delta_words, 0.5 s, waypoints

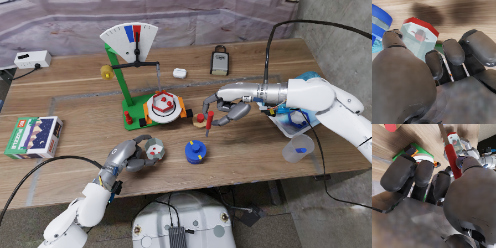R 73 567 343, -51 78 -37, 59 0 -81, 12, tips -40 -154 232, -40 -175 234, -14 -136 142, 7 -136 145, 23 -141 130. L -119 727 309, 68 68 26, -33 -3 94, 59, tips -43 131 233, -43 205 234, -12 139 144, 10 141 147, 28 145 133. Camera 788, 0 86 50, 100 0 0

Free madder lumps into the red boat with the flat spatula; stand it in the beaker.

R right 0 tipaway 0 close 12t500501500i500500500m500500500l500500500 L right 1 down 21 away 3 tipnear 1 tipright 2 close 43t500500500i500500500r500500500
